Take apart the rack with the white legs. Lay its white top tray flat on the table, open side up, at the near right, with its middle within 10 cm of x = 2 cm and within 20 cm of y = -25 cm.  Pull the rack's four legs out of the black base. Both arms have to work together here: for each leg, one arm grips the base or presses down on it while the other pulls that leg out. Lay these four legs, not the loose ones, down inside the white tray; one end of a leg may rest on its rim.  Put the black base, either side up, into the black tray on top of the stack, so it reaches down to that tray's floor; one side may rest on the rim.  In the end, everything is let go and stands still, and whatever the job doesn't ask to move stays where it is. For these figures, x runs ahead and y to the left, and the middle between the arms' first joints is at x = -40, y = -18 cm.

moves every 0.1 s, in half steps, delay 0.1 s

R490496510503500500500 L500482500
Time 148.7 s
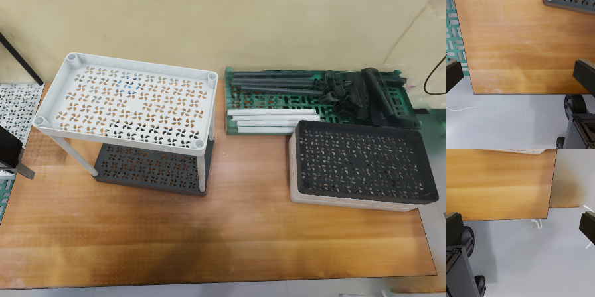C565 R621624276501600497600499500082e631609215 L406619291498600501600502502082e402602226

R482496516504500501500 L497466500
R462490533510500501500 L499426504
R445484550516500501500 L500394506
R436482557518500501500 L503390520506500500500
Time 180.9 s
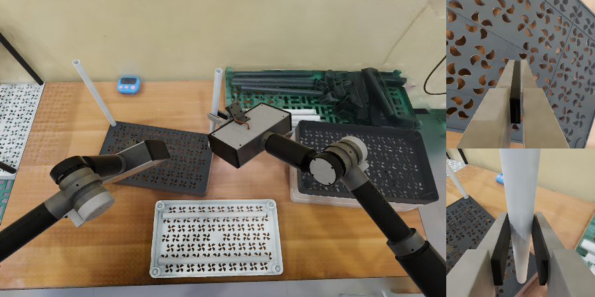C565 R498634333444552565581519555013e597608217 L461661320525586545589462524000e382601217

R499496424456542522490 L445456499528530511510
R498496422456544522490 L431468496533534515512
R498502422455546523490 L424472495537536517510e406468444
R496506421455544523490e451492455 L424476495536536515513e409460444
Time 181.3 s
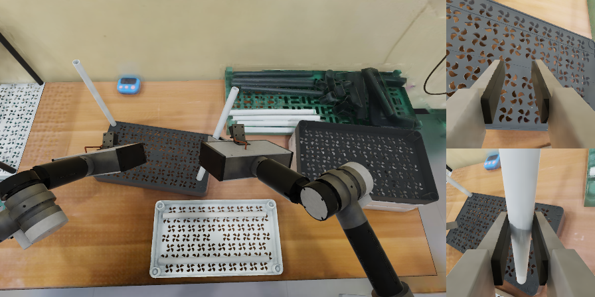C565 R499634317457566562588545513013e580609200 L449652321531575559595469490021e366595211

R498510422454544522490e469492472 L425476499534534514511
R501514431456544519490 L428474511533530515511
R498518434458542520490 L432472520531526514509
R498524434456542522490e479492479 L438472540528518511506
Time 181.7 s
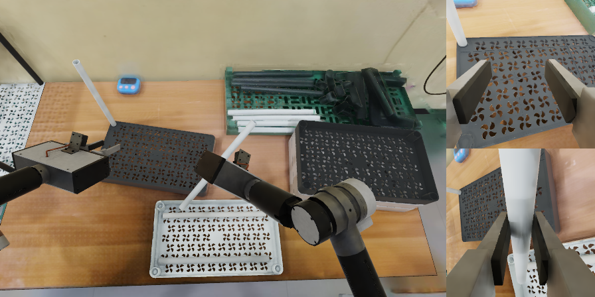C565 R500638301465579550577555466013e570607191 L435644323540561569591485461041e351586204

R498528436456544522490e493498490 L443472556526514508505
R502532441459542519490 L451470564523510505505
R501534436458542520490 L457468570521504507500
R501538436455544520490e496498484 L472478551516502504500
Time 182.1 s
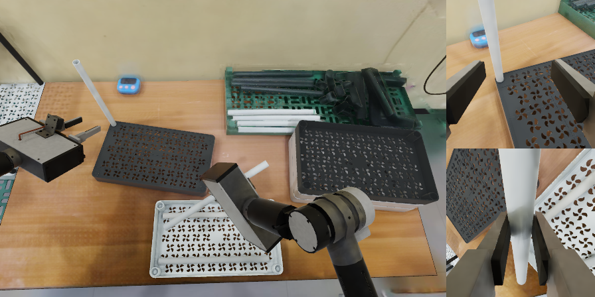C565 R500645287466588533549547427013e565605186 L424638336542550576588498452048e346580205

R501540436455544520490e507504490 L483486531510502501500
R504540442459540519490 L490494516
R502542443461538517490 L499498504
R501550450465534516490e515510484
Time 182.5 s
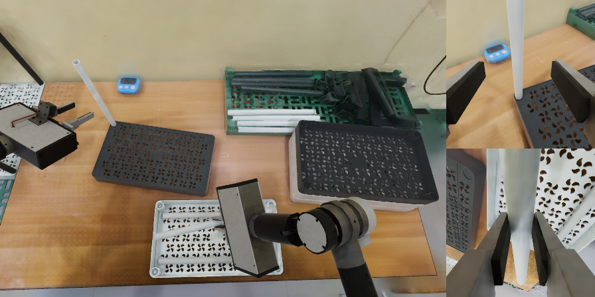C565 R501654274460590516515524404013e565605182 L422637340543547577587500452048e347580206

R501558459473526513490e528516488
R504574479486514506490
R503584494494504500490
R503562497e543522517
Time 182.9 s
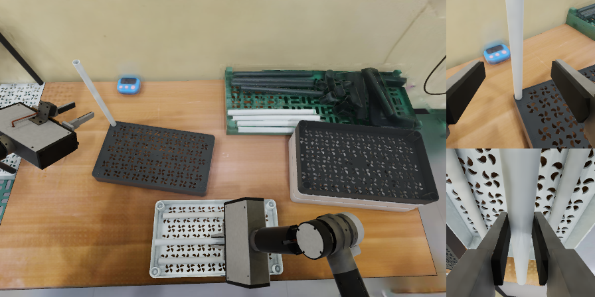C565 R500669269456589509502511401013e569607180 L422637340543547577587500452048e347580206

R501538499e550524521
R504526501
R503516500
R501506499e524510510
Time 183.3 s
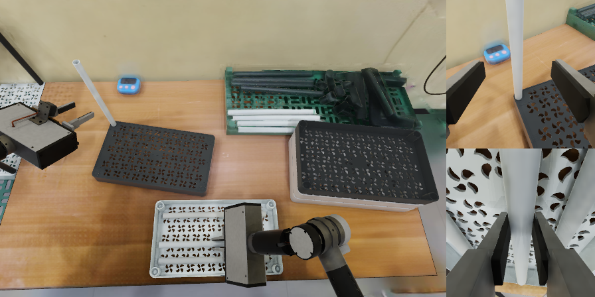C565 R501675269456589509502511401013e575610183 L422637340543547577587500452048e347580206

Re524510510
R503502503
hold
hold
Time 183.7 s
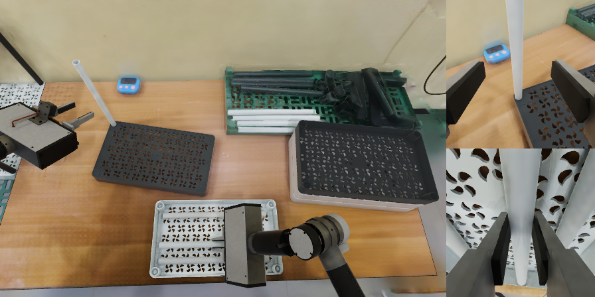C565 R501675269456589509502511401013e577611184 L422637340543547577587500452048e347580206

hold
R499500499501500501515
R500500500500500500515
R501500499500500500508
hold
